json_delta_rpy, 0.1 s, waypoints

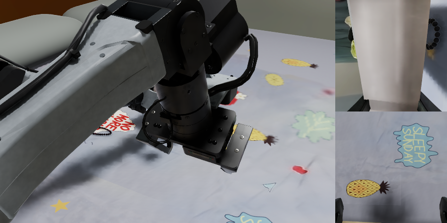R 274 -238 550, 45 3 -89, 3 -100 -2, 96. L 667 63 424, 96 -19 -21, -21 4 -98, 38. Camera -104 -396 852, 76 42 -49, 49 -87 0

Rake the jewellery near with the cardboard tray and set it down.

{"right": {"position": {"x": -0.5, "y": 0.5, "z": -0.1}, "rotation": {"roll": -0.3, "pitch": 0.1, "yaw": -0.2}, "grip": 1.00}, "left": {"position": {"x": 4.3, "y": 2.5, "z": -10.4}, "rotation": {"roll": 0.3, "pitch": -0.2, "yaw": -0.1}, "grip": 0.00}}
